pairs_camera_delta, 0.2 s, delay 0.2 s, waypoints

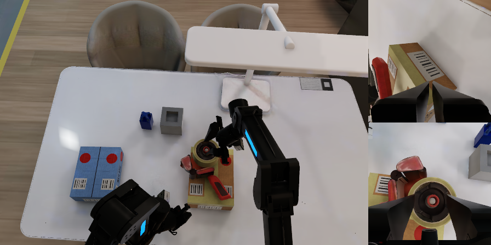R 81 88 1010, -57 42 71, -6 -87 48, 46. L 16 318 984, 70 4 72, -58 62 53, 0. Camera 1104, -1 -49 -87

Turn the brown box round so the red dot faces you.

R: position x=+14 y=-8 z=-8 rotation rx=+7.7 ry=-4.5 rz=-7.6 grip=-45 | L: position x=+0 y=-1 z=+0 rotation rx=+0.1 ry=+0.0 rz=+0.1
